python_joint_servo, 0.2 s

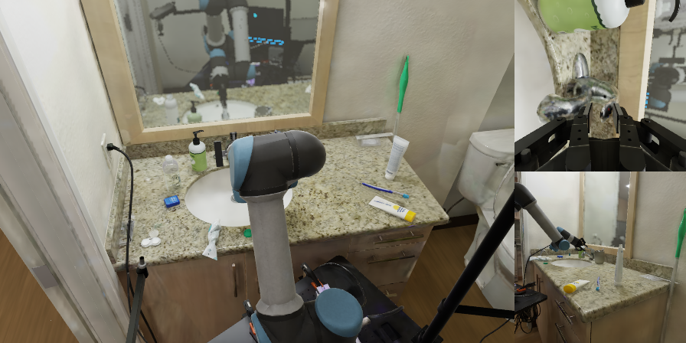R joints -209 -54 104 -201 -93 -88, 727 -265 119, 73 -47 -49, 42 -26 87, 27. Camera -204 453 995, 56 -51 -65, -67 -74 0
arm.servo_j([-3.648, -0.937, 1.821, -3.508, -1.625, -1.542])
arm.gripper.move(0.027)

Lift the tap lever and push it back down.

arm.servo_j([-3.648, -0.961, 1.827, -3.474, -1.623, -1.540])
